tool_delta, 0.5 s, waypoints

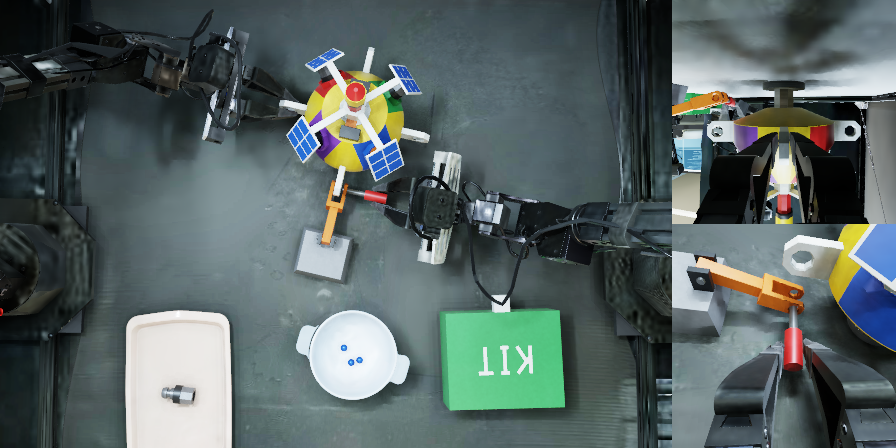R 51 879 106, -87 45 21, 16 -15 98, 13. L -75 844 229, 93 29 -22, 23 0 97, 8. Camera 907, -1 100 8, 100 1 0

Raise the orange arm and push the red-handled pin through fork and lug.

R516503493492500486487 L501500498500500500492
